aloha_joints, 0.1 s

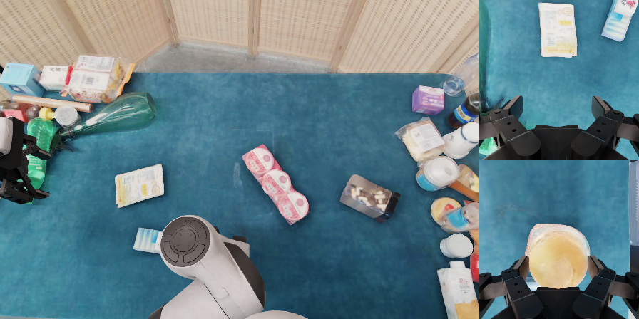R joints 57 7 -9 -151 3 158 93, 290 68 71, 0 0 -100, -100 4 0, 72. L joints -21 0 51 -138 -20 133 72, 427 448 174, 7 -24 -97, -96 -29 0, 85. Camera 229 -21 845, 39 6 -92, 11 -99 -2
[-0.375, -0.002, 0.892, -2.415, -0.343, 2.324, 1.259, 1.00, 0.991, 0.119, -0.154, -2.632, 0.049, 2.750, 1.625, 0.85]

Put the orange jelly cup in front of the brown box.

[-0.375, -0.002, 0.892, -2.415, -0.343, 2.324, 1.259, 1.00, 0.999, 0.118, -0.156, -2.634, 0.049, 2.751, 1.630, 0.38]
